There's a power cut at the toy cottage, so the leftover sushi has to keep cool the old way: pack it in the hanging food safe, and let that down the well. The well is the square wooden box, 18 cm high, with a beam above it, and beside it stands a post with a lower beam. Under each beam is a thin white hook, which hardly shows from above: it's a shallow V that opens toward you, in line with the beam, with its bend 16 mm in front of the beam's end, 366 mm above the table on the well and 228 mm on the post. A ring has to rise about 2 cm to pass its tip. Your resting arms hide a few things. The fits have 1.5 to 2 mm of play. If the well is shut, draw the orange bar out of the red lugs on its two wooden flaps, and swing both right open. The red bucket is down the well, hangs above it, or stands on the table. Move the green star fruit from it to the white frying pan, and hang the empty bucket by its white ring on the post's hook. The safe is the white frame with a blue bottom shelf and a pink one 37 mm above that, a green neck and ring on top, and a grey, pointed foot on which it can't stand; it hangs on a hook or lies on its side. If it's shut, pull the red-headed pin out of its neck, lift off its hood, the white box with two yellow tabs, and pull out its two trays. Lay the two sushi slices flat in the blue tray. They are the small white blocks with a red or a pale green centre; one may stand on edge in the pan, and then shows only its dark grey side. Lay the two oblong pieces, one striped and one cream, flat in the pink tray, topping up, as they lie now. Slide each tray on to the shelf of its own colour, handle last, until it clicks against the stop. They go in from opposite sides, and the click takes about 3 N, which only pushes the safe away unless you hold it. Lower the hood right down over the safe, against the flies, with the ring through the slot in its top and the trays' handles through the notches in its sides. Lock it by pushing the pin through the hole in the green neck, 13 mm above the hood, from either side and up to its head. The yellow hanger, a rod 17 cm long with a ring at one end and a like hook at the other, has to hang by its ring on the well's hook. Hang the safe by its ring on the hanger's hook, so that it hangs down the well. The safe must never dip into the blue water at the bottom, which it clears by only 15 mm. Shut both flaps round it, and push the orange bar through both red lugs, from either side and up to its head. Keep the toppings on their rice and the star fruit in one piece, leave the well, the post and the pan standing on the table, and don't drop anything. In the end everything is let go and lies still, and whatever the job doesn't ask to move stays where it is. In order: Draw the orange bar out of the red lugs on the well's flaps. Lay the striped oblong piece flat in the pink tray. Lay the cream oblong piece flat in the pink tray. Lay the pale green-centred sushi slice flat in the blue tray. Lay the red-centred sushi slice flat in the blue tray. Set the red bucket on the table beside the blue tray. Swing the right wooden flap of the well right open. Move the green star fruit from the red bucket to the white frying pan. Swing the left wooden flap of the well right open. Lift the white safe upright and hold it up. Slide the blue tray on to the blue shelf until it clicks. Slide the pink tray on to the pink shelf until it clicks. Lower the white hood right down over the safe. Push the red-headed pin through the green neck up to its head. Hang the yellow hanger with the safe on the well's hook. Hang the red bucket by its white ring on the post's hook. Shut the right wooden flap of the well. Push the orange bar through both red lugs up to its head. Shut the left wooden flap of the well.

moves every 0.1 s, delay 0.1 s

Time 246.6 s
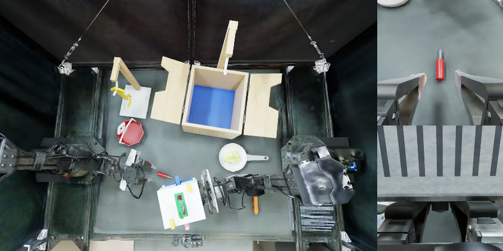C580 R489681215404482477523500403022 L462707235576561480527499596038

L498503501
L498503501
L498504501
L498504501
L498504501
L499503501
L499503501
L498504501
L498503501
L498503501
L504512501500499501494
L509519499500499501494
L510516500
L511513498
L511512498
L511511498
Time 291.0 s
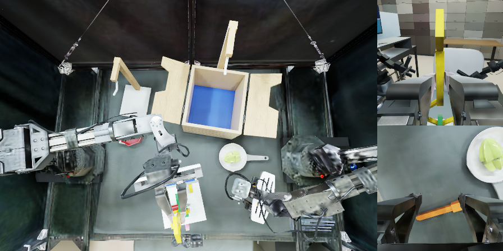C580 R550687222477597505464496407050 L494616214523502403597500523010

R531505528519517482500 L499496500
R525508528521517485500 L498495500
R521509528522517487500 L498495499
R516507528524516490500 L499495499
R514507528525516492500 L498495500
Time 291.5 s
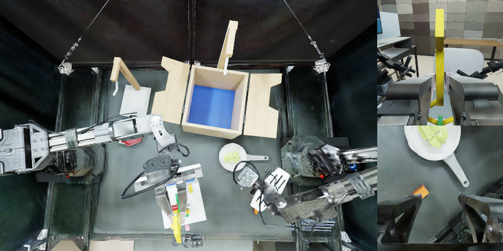C580 R563689235504593536442531425050 L494616214523502403597500523010

R510504527526515495500 L498495500
R507501527527514497500 L499495500
R507497525529512498500 L499495500
R505494524529511500500 L499495500
R503492522530509502500 L499495500
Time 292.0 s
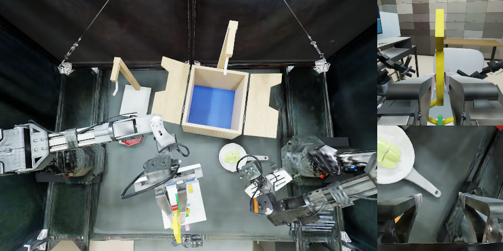C580 R568690247519574565429556457050 L494616214523502403597500523010

R502490521530509503500 L499496500
R500488519531507505500 L499495500
R499486517531506506500 L499495500
R496484514531503508500 L499495500
R495483511530502509500 L499495500
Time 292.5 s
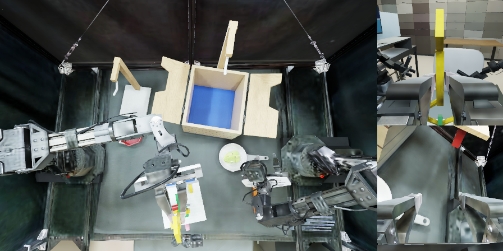C580 R568686255524547585421560490050 L494616214523502403597500523010

R494482508530500509500 L499495500
R494481506530499510500 L499495500
R494482510529497510500 L499495500
R495482514528497510500 L499495500
R498488521519497506500 L499495500
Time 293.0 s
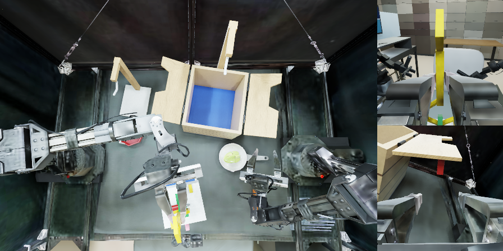C580 R565677260519510598410541514050 L494616214523502403597500523010

R501493526510498503500 L499495500
R502497520504499500500 L499496500
R502497511503500500500 L499495500
R502498504503500500500 L499495500
R502498502503500499500 L499496500
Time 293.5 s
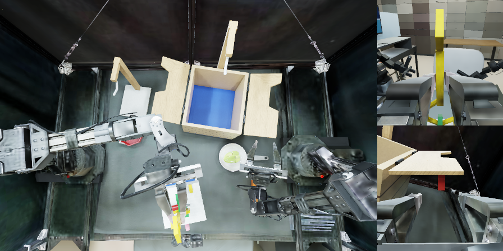C580 R565675266517502599407535515050 L494616214523502403597500523010

R502498502503500499500 L499495499
R502498502503500499500 L499496500
R502498502503500499500 L498496500
R502498502503500499500 L499496500
R502498502503500499500 L498495500
R502498502503500499500 L498496499
R502498502503500499500 L498495500
R502498502503500499500 L499496500
R502498502503500499500 L498496499
R502498502503500499500 L506487507499494497491
R502498502503500499500 L513477514499488496491
R502498502503500499500 L520472521498483496491
R502498502503500499500 L524472528498480497491
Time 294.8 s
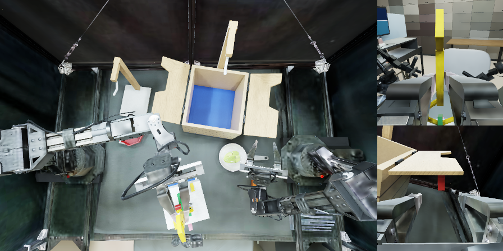C580 R565675266517502599407535515050 L497613216531502405595498530010

R502498502503500499500 L517480520499486498491
R502498502503500499500 L517481522499486498491
R502499502503500499500 L519479526500484498491
R502498502503500499500 L515482522500487498491
R502498502503500499500 L515482526500485498491
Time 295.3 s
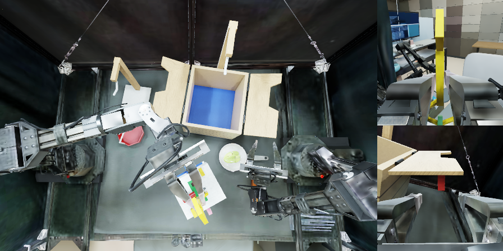C580 R565675266517502599407534515050 L505607225550501413587498550010

R502498502503500499500 L516480529500484499491
R502498502503500499500 L513481525500486499491
R502498502503500499500 L512481529500485498491
R502498502503500499500 L513480533500483498491
R502498502503500499500 L510482528500486498491
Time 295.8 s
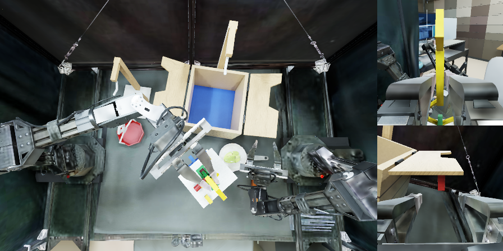C580 R565675266517502599407534515050 L512603236567501426574498567010

R502498502503500499500 L509482532500485498491
R502498502503500499500 L509483535500483499491
R502498502503500499500 L507484531501486498491
R502498502503500499500 L506485534501485498491
R501499501503500499500 L507485537501483498491
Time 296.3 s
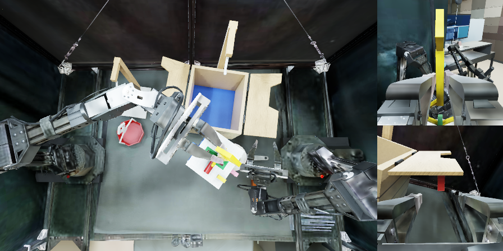C580 R565675267516501599407534515050 L518598251583501444556499583010

L504486533501485498491
L502489535501485498491
L501489539500483498491
L501492534500485499491
L499495537500485499491
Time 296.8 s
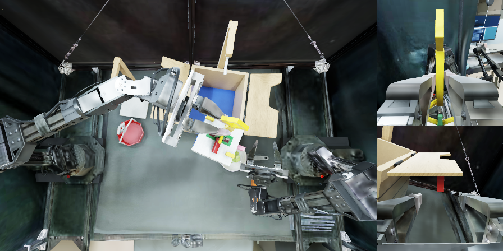C580 R565675267516500599407534516050 L521595266593500464536498593010

L499498539500485500491
L497498533500487500491
L500499536501489500491
L502499537501491500491
L503499538500494500491
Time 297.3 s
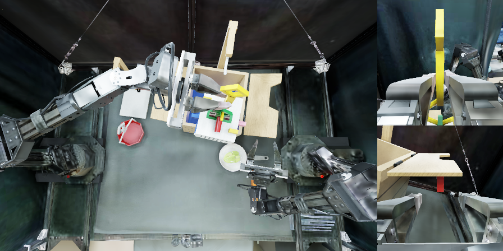C580 R565675267516499599408535516050 L521595278598500480520499598010

L504500538501496500491
L504510532
L505519527
L504525518
L502530512
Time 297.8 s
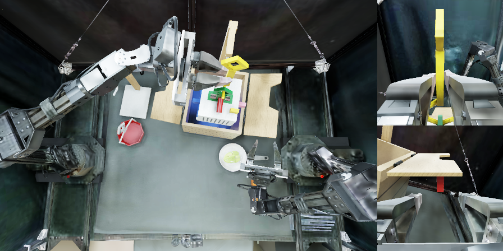C580 R565675267517499599408535516050 L522597292599500485514497599010

L502535509
L502534508
L502535510
L501535510
L501536509
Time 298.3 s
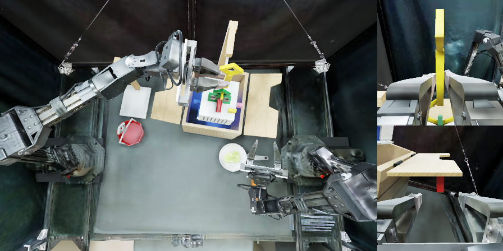C580 R565675267517499599408535516050 L523611296599499486514497599010

L501536507
L500535505
L500534505
L499524504
L499522503
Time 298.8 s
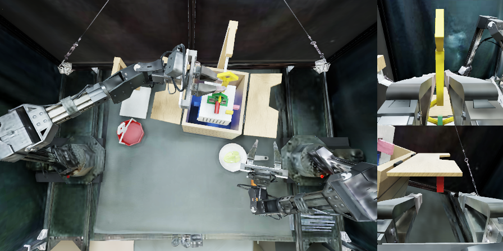C580 R565675267517499599408535516050 L523624298599500486514497599009

L499521502
L499522503
L499518503
L499514503
L499511504
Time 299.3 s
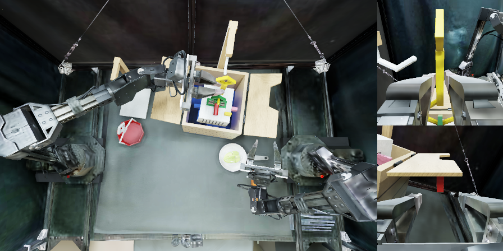C580 R565675267517499599408535516050 L524631298599500486514498599009

L500512505
L500512505499501501492
L500511505
L500509505
L499505504
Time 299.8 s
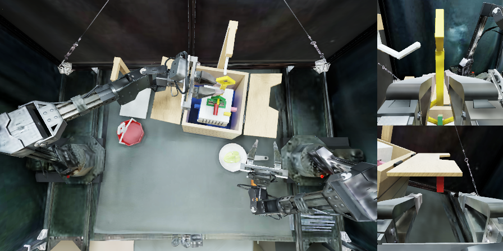C580 R565675267517499599408535516050 L524635300599501485515499599009

L499503502
L499500501
L499500501
hold
hold
L498500501
L499500502
L499500502
L499501501
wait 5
L499501502
hold
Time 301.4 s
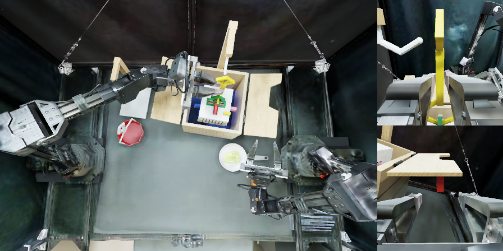C580 R565675267517499599408535516050 L524636300599500485515499599009

hold
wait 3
L500503502499500501491
L500505506499500502492
L501506511
L501503514
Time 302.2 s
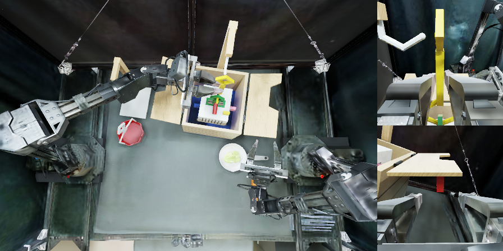C580 R565675267517499599408535516050 L524637301599501485515499599009

L502499514
L503499515
L503500515
L503501513
L503499508
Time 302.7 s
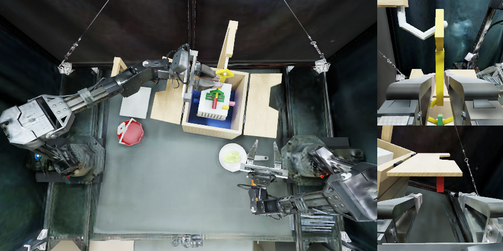C580 R565675267517499599408535516050 L524641308599503485515500599009

L502498507501500499491
L503498506
L502499506502500499492
L502500506
L502502504
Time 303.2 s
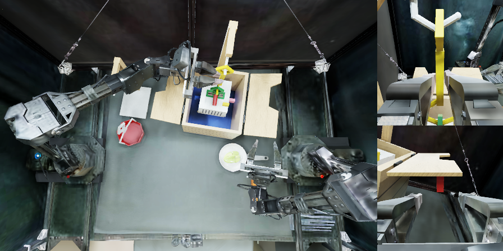C580 R565675267517499599408535516050 L525643311599503485515500599009

L501503504500500499492
L501502503
L501501503
L500502503
L500502502
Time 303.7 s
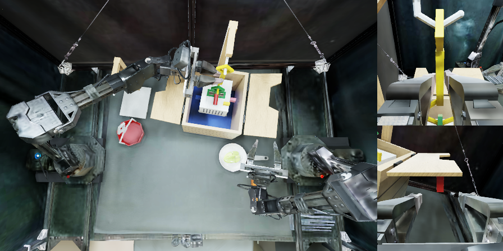C580 R565675267517499599408535516050 L525643311599501485515500599009

L500501502
L500502503
L500502502
L500501503
L500501502
L500501502
L500501503
L500501502
L500501502
L500501502501499500531
L500501502501499500531
L500501502500500500524
L500502501500500501506
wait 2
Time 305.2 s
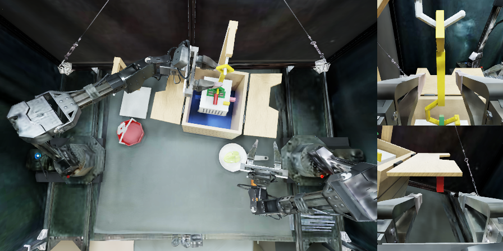C580 R565675267517499599408535516050 L525643312599501485515499599039

hold
hold
hold
L500500501
L499499500
L492500502
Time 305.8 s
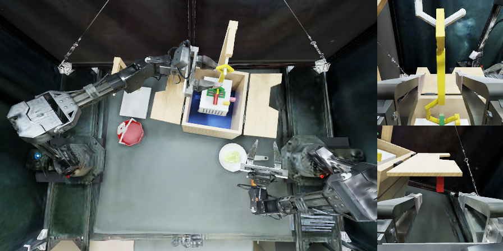C580 R565675267517499599408535516050 L525643312599502485515499599039

L485499504501499500500
L473497505
L465496504
L458482500501501499500
L454471496500502499500
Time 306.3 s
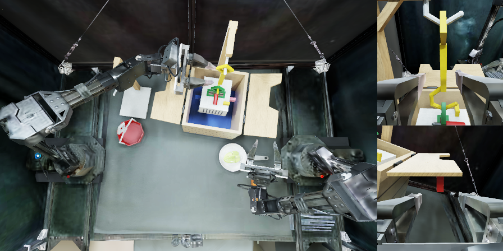C580 R565675267517499599408535516050 L516643314599502486514499599039

L453461491501503500500
L453457487502503500500
L452457482504503502500
L450461478504503504500
L445467477504502505500
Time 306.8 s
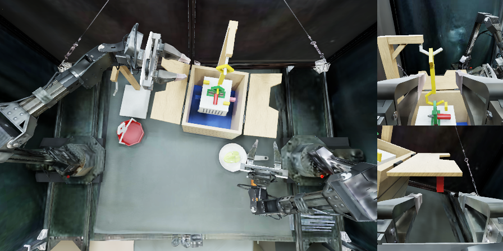C580 R565675267517499599408535516050 L496624310599503483517496598039

L442472476505501507500
L439480477506502509500
L437484478508503510500
L434490480509504511500
L433493482510505511500
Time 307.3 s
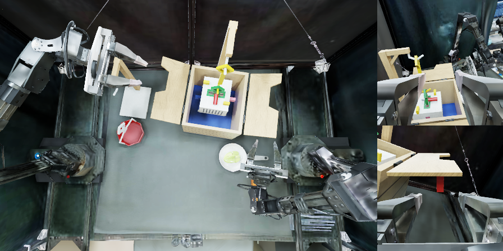C580 R565675267517499599408535516050 L469610299597515481521487597039

L433499481509506514500
L432502480509506515500
L434507476506505518500
L436511473503504520500
L440521474498502520500
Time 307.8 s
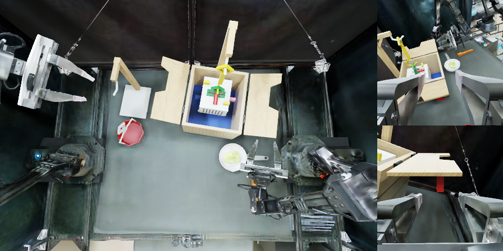C580 R565675267517499599408535516050 L439609287589540477533480592039

L443531476495501520500
L465549496492499514500
L486563512490499509500
L505570520491499504500
L514572522493498502500
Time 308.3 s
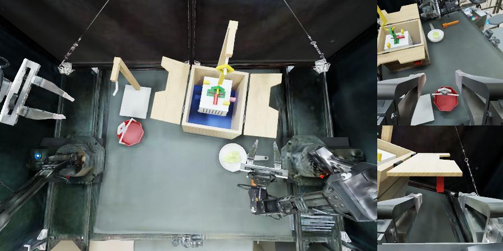C580 R565675267517499599408535516050 L422626282578558476535491593039

L517572516494499502500
L516573510495500504500
L513570502496501505500
L510567496496503506500
L507561491496503506500
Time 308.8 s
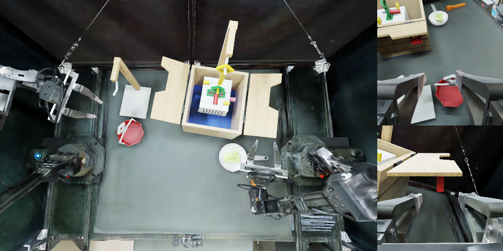C580 R565675267517499599408535516050 L428654288575562476534495594039

L505557488496504506500
L503553485497504507500
L501551484497504507500
L499545483499504506500
L498540483500504506500
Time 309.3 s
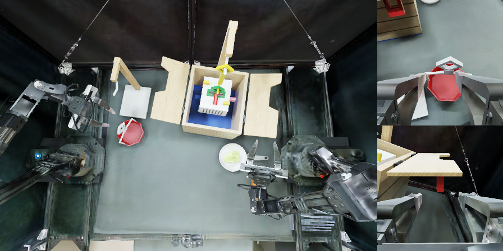C580 R565675267517499599408535516050 L429675284568568474538497592039

L499527487498503504500
L500515491497502502500
L500509493496502501500
L500508492496502501500
L500508492496502501500
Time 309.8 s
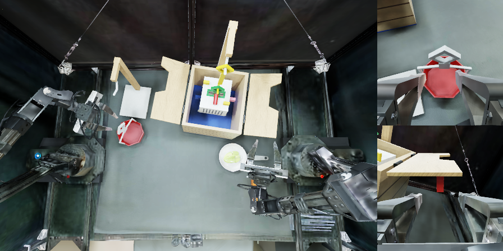C580 R565675267517499599408535516050 L429682282565572474540497592039

L500507492496502500500
L500507492496502500500
L500507492496501501500
L501507493496501501500
L501507493496501500500
L500507493496501500500
L500507493496501501500
L500507494496501501500
L501506493496501500500
L501506493496501500500
L501506494496501500500
L501506494496501500500
L500506493496501500500
R502501511499500500493 L507516486494501500500
R503500519499500500493 L513524481492502500500
R503500518500500500495 L512523482493502501500
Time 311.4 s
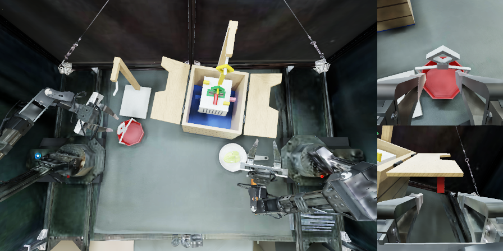C580 R565675269516499599408535516046 L430684281565571473540498592039

R503500517 L510520484494502501500
R504500518 L510519486495501501500
R503500514 L507516488496501501500
R503500512 L506515487496502501500
R502500511 L506515487496501501500
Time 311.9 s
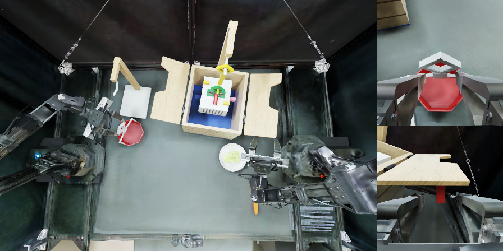C580 R566675276517498599408535516043 L434689278565571471541500591039

R502500511 L506516486495502501500
R502500508 L504513488495502501500
R501500504 L501510490496501501500
L499508490496501501500
L499505493498501501500
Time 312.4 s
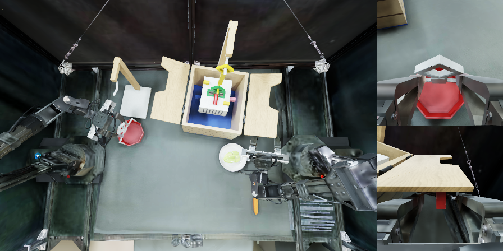C580 R567675279517498599408535516043 L436692277565570470541501591039

L499503496499501501500
L500502498500501501500
R501500501 L500501500501501500500
L500501500
hold
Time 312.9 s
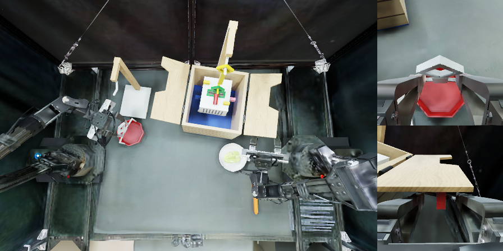C580 R567675279517499599408535516043 L436691278565571472541499591039

L499503498
L499504497
L499504497
L499504497
L499504496
L499504497
L499504497
L499504497
L500504498
L499504497
L500503497
L500503497
L500505495497501501500
L499507493496502502500
L500507493496502501500
L500504495498501501500
